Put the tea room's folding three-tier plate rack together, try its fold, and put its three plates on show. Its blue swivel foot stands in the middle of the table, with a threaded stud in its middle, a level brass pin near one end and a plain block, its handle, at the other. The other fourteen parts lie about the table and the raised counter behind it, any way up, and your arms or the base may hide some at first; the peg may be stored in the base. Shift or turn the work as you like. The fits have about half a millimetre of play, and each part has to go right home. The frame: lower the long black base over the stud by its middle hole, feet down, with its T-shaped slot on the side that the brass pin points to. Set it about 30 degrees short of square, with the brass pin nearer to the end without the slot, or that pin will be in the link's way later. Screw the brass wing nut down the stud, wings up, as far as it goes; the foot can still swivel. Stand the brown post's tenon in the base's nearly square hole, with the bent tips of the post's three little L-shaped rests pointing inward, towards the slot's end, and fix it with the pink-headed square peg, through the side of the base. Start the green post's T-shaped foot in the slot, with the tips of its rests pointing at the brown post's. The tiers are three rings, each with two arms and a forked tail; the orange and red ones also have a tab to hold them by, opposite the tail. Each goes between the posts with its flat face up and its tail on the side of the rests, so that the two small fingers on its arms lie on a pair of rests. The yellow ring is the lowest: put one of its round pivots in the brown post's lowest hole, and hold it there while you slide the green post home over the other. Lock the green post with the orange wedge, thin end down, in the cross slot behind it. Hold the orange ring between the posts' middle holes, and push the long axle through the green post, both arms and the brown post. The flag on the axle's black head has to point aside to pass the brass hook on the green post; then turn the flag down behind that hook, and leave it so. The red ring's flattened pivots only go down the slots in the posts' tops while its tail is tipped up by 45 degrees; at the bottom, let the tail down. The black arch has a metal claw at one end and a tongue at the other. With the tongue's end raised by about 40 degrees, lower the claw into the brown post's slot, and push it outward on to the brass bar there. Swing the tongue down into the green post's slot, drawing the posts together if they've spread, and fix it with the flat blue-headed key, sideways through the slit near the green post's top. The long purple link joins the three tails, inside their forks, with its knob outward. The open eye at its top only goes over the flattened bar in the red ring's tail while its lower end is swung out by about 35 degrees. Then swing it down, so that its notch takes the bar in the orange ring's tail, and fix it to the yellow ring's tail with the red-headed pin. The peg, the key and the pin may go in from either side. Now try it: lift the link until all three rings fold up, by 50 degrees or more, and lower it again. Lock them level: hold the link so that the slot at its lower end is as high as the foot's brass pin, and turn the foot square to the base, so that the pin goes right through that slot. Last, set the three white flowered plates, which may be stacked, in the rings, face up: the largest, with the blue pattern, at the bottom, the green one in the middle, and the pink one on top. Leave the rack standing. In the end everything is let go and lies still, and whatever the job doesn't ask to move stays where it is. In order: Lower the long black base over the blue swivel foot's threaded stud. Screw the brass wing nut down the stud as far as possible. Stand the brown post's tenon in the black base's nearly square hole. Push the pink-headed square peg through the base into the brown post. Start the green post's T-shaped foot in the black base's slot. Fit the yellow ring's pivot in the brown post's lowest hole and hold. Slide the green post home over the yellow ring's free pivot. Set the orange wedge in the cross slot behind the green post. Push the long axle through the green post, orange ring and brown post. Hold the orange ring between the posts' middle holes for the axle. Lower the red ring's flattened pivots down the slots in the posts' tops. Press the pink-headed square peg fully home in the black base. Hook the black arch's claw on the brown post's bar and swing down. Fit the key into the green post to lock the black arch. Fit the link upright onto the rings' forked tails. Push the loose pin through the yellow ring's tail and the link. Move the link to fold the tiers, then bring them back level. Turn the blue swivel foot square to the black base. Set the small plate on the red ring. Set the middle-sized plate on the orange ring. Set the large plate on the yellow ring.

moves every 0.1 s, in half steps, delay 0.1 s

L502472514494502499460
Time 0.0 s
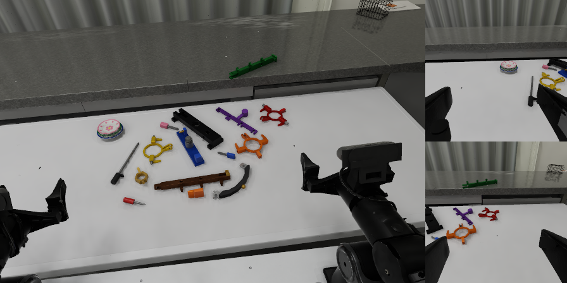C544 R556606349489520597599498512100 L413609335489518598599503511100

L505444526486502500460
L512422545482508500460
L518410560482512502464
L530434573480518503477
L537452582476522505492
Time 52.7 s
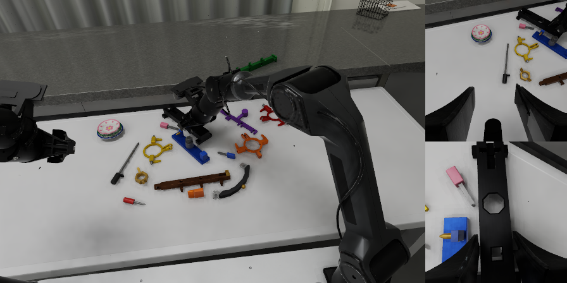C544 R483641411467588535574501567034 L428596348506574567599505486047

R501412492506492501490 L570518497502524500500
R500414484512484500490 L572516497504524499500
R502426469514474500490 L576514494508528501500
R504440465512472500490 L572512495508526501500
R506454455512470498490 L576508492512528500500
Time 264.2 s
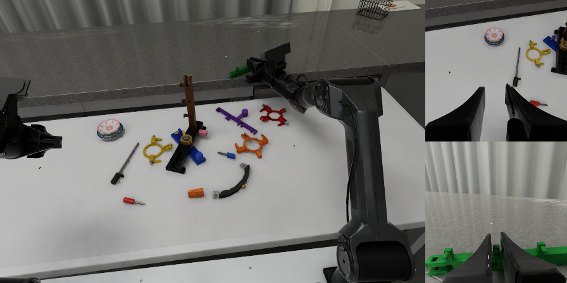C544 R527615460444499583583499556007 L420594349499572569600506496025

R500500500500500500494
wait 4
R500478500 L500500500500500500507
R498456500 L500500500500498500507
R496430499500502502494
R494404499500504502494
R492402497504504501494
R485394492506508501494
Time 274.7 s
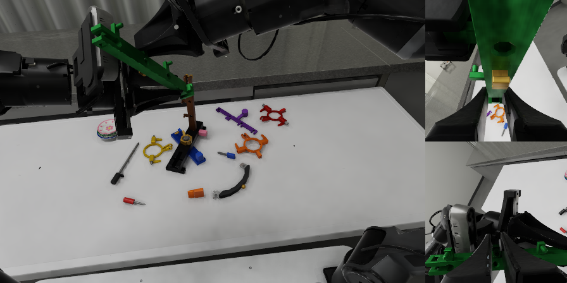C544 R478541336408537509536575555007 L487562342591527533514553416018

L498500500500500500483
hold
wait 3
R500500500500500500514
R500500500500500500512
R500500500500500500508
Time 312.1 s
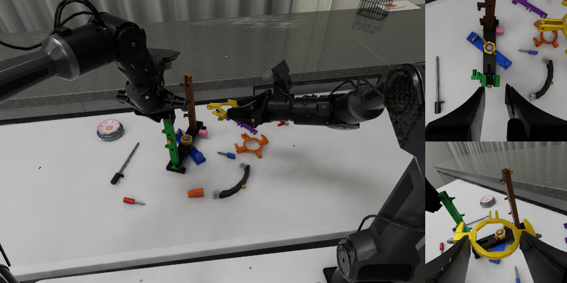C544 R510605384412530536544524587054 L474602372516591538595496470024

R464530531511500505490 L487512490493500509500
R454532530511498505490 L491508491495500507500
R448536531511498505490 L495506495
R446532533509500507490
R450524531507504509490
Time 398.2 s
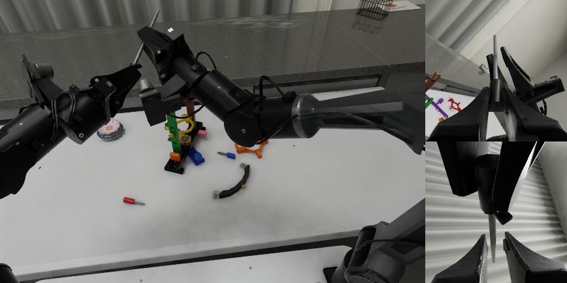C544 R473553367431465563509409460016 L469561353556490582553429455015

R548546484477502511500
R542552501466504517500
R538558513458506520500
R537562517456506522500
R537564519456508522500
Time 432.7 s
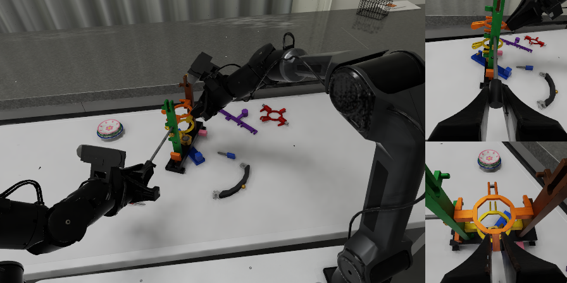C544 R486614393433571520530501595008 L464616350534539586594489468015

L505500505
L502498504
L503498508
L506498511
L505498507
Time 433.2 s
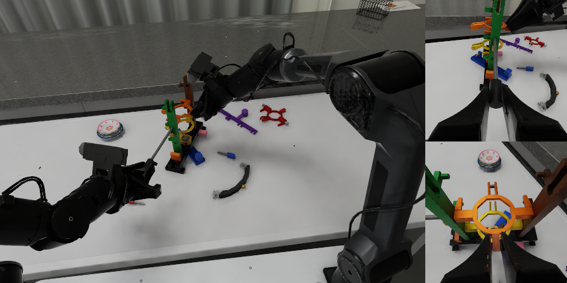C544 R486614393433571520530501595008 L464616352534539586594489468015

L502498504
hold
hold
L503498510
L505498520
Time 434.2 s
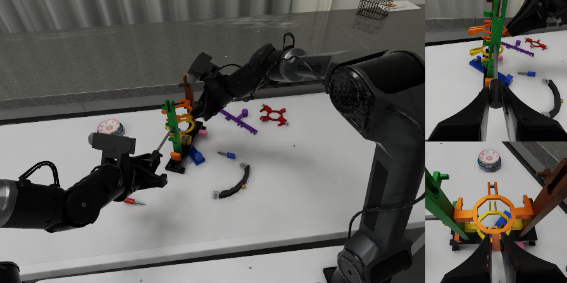C544 R486614393433571520530501595008 L467616359534539586594489467015

L508498527
L508498527
L508498527
L507498523
L505496520
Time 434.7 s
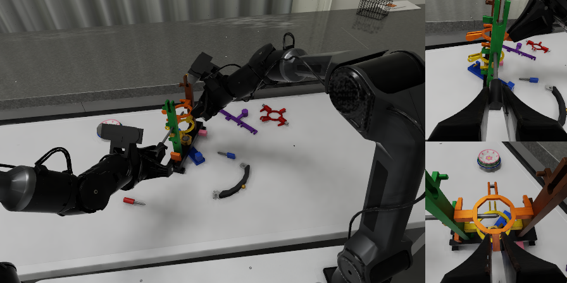C544 R486614393433571520530501595008 L469616364534539585594489467015

L502498514
L501496510
L501498506
L498498502
L498498502
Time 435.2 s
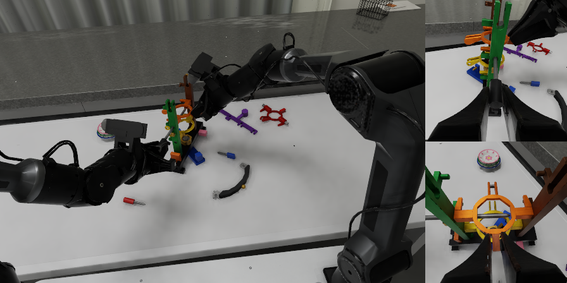C544 R486614393433571521530501595008 L470616367534539585594490467015

L498498502
L498496502
L498496502
L498496502
L499496504
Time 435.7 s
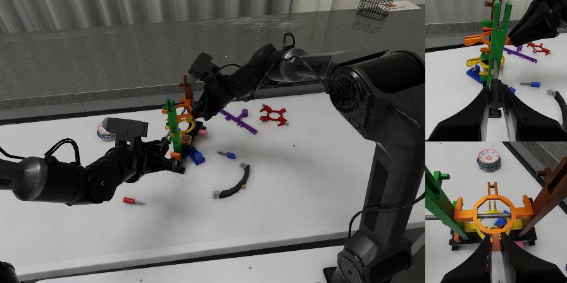C544 R486614393433571521530501595008 L470616368534539585594490467015

L501498508
L501496510
L501496506
L498496502
L496498501
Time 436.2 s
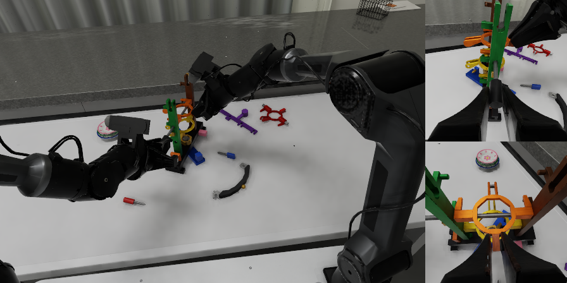C544 R487614394433571521531501595008 L471616370534539585594489467015

L496498501
L496496499
L496496499
L496498499
L498498498
L498498498
hold
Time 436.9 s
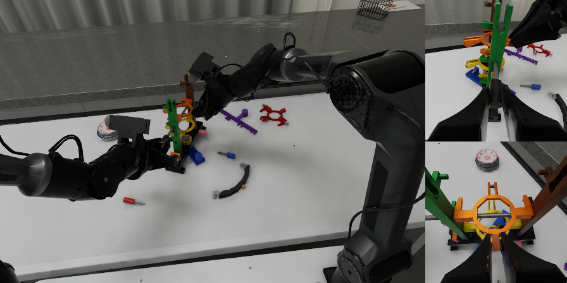C544 R487614394433571521531501595008 L471616370535539585594489467015

hold
hold
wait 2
L501498506
L502498512
L502498516
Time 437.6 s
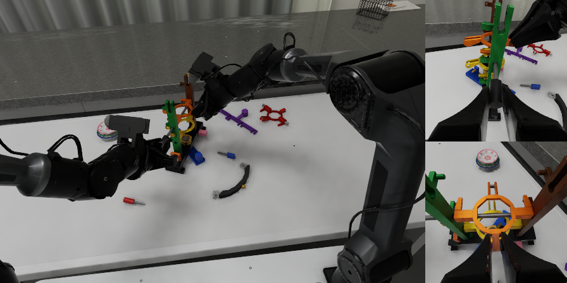C544 R486614394433571521531501595008 L471616370534540585594488467015

L502498518
L502498518
L502498516
L502498512
L502498512
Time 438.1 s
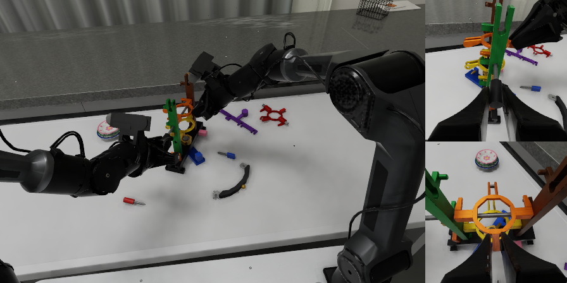C544 R487614394433571521532501595007 L471616371535540585594488468015

L502498512
L502498512
L502498514
L502498514
L502498514
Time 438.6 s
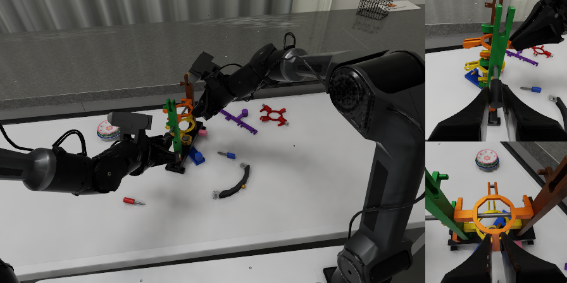C544 R487614394433571521531501595007 L472616372534540585594488468015

L502498514
L502498516
L503498520
L502498516
L500498512
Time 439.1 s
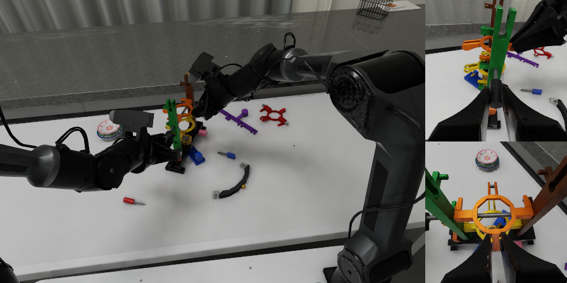C544 R487614394433571521531501595007 L472616374534540585594488468015

L499498508
L499498508
L499498508
L499498508
L499498506
L499498506
L499498504
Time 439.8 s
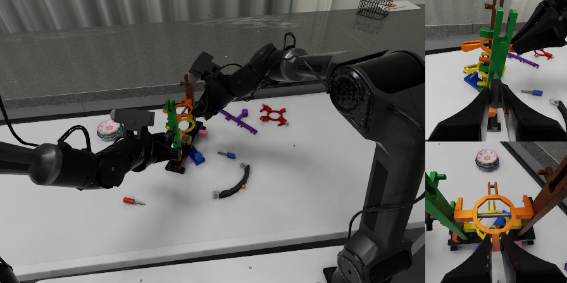C544 R487614394433571521531501595007 L472616374534540585594488468015

L498498502
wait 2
L501498508
L502498514
L502498512
L502498514
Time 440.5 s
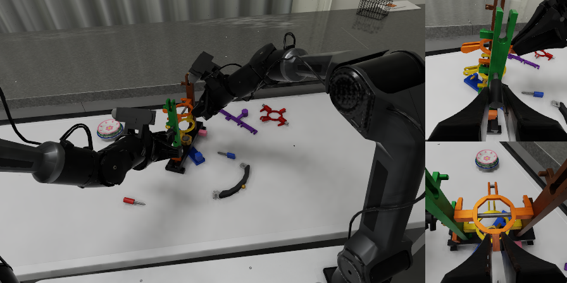C544 R487614394433571521531501595007 L473616376534540585594488467015

L504498516
L504498516
L502498512
L501498506
hold
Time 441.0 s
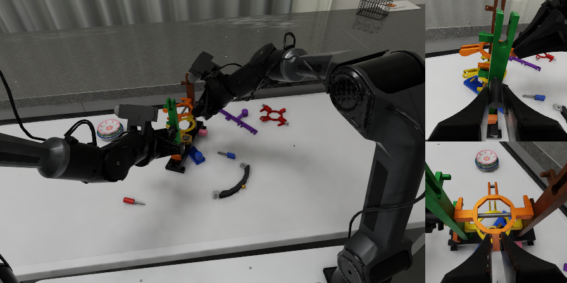C544 R487614394433571522531501595007 L473616378534540585594488467015

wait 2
L501498506
L504498512
L504498512
L501498506
L501498504
L501498504
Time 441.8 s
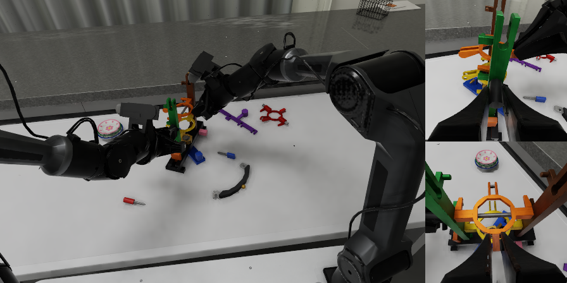C544 R487614394433571522531501595007 L474617379534540585594489467015

L501498504
L501498504
L501498504
L501498504
L501498504
L501498504
L501498504
L501498504
L501498504
L501498504
L501500504504498512490
L500500502507498523490
L500500500510498533490
L500500500513498537490
L500500500513498537490
L498500498513498537490
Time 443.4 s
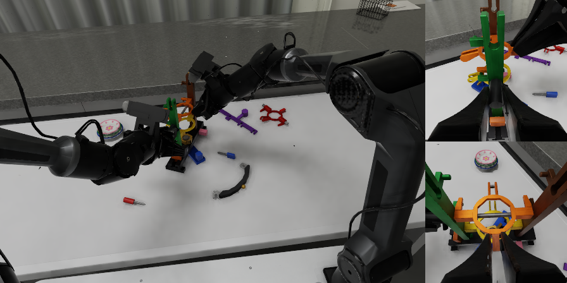C544 R487614394433571522532501595007 L474617379527541587594508467015

L498500498513498539490
L498500498513498539490
L498500498513498539490
L498500496513500539490
L498498496513500539490
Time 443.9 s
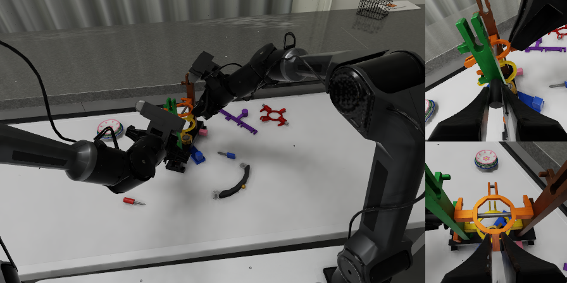C544 R487614394433571522532501595007 L473616379517538591589535469015

L498498498513500541490
L498498498513500541490
L498498498515500540490
L498498498515500540490
L498498498515500540490
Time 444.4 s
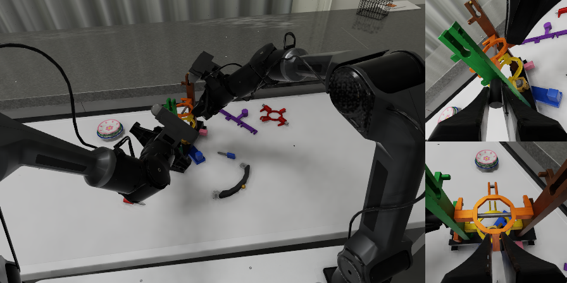C544 R487614394433571521531501595007 L473616379506532594574562474015

L498496498513500541490
L498496498513500541490
L498496498510500527490
L500498498506502515490
L500498498503502506490
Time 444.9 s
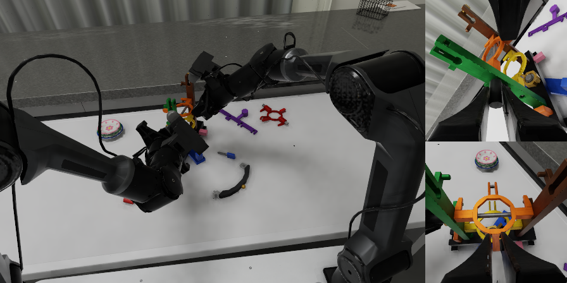C544 R487614394433571521531501595007 L473616379500526597560577479015

hold
hold
R500500500500500500514 L500498498502502504514
R500500500500500500512 L500498498502502504512
R500500502500502500508 L500498498502502502509
R508498517504508499500 L505498495
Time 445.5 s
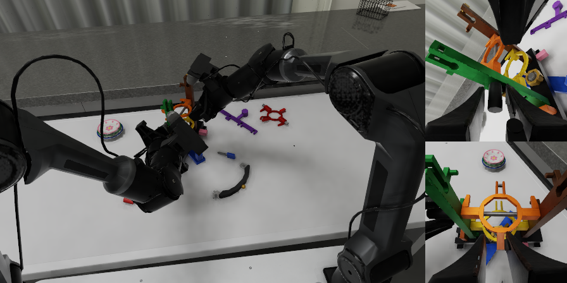C544 R486614392432571518527502596019 L472616380499525597558579480026

R508498517502508500500 L505498495
R506498515502508502500 L505498495
R506498515502508502500 L504498498
R506498515502506500500
R504496512 L500496484498500496500
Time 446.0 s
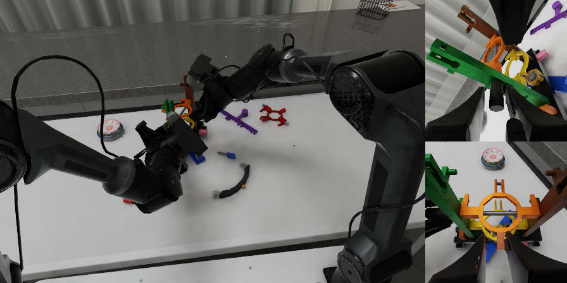C544 R486614392433572519528501596019 L472616380499525597558579480026

R503496510 L498494468495502495500
R501496508 L481500460486504486500
R501496506 L462510458479504475500
R501496504 L453528464470504468500
R501496504 L449540468463506464500
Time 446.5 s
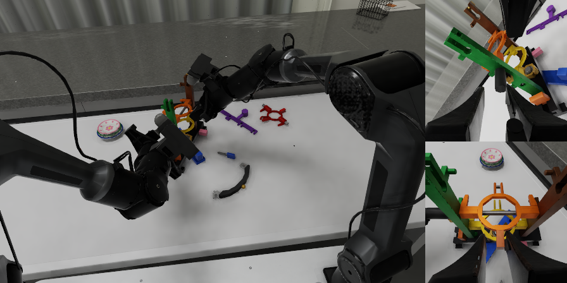C544 R486614392433572519529502596019 L466615373504532595566570473026

R510486501 L451546466461506465500
R520476497 L455550462459508467500
R540468501500504500500 L464548456459506467500
R557464505500506498500 L472544455461506465500
R564486524495512495500 L485532460465506466500
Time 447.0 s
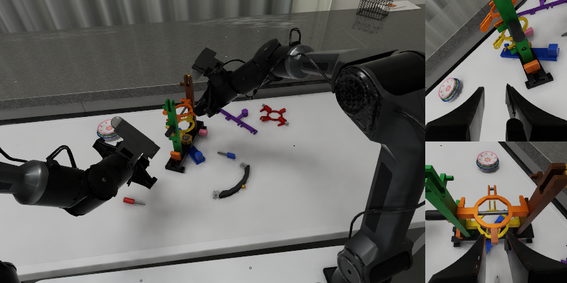C544 R490610394433571522531500595019 L456621367515549586579547460026

R564508544493518491500 L496522466468506470500
R562524557493522489500 L500514470470506474500
R542528541493516493500 L505514475477504481500
R544536543491518493500 L503508475477502481500
R549540548491520491500 L499498476475500479500
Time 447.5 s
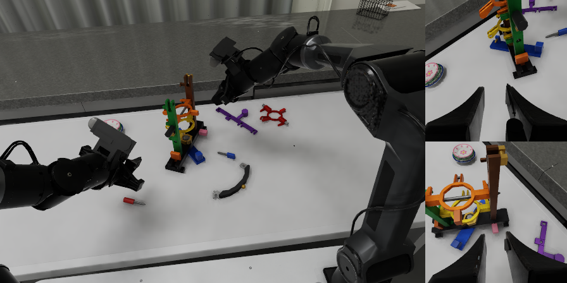C544 R501610402440575528543501590019 L453621361527556578585525453026

R560542561491524489500 L497490474471498476500
R549536548493520491500 L504494481475500479500
R551536548495520493500 L494480483477496481500
R557536553495522493500 L482468482476490483500
R567538562495526491500 L471456480471486482500
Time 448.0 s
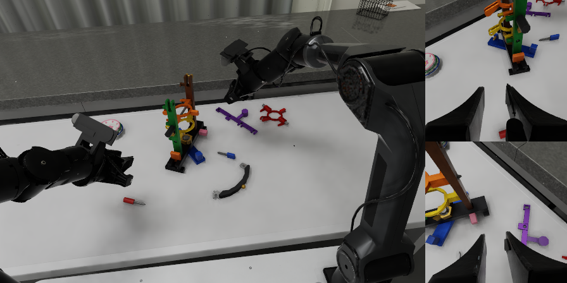C544 R511616411447579531555504583019 L449615359532560574588510454026

R555532549497522492500 L475472481474488487500
R556532545497522492500 L463474481475482493500
R561534549497522490500 L455472482477478495500
R572538557497526490500 L445464481477472495500
R558530545499520492500 L460476485481480494500
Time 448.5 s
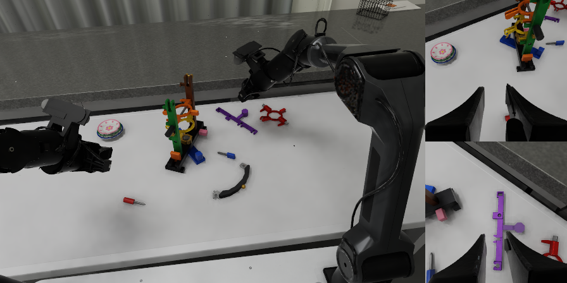C544 R520621419455582535566505575019 L440607356525566571593505463026

R562532542501520492500 L464478485483478494500
R566532546501522492500 L459478483483476496500
R573534549501524490500 L453474482483472496500
R562528540501520492500 L464482485485478496500
R555528533503516492500 L472488485485482496500
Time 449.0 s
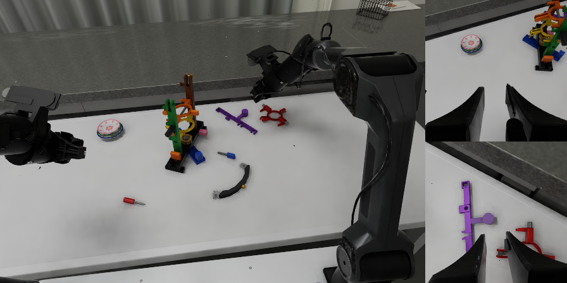C544 R531628427463585538576504565019 L429599353511569572598506479026

R546526528503512492500 L478492487487484496500
R544524527505512491500 L482492486487484496500
R540520525505510491500 L487494490489486493500
R535516522505508493500 L489498491489488493500
R531512520505506493500 L493502493489492493500
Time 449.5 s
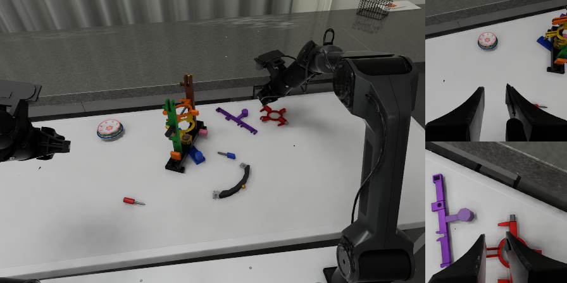C544 R538634430468586539581504558019 L422595351502569572599508489026

R531510518505506493500 L495504495487492494500
R529508518505506493500 L497504494487492494500
R529506518505506493500 L498504496489492493500
R529506518505506493500 L497504494489492493500
R526504515505504493500 L502506498489496493500
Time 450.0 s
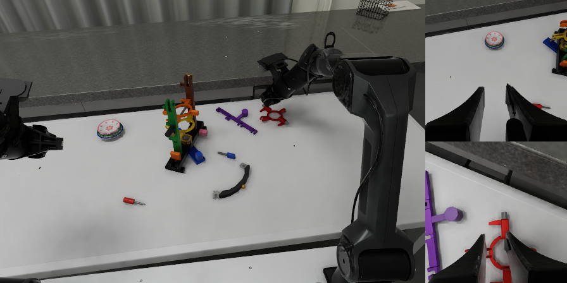C544 R541637432470587540583504556019 L419593350498570572600508495026

R522500513505504493500 L506508497489498493500
R518496512507502493500 L508510499489500493500
R515496510507502493500 L508512501489500493500
R515496510507500493500 L510512501489500493500
R515496508505500493500 L512512500489500493500
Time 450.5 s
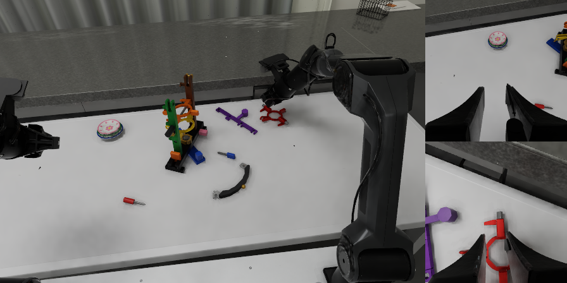C544 R542637433471587541584503554019 L418593349497570572600508496026

R513496506503500496500 L510510501491500493500
R509496505 L508508501493500495500
R504496503 L506508501
R502496504 L502504502
hold
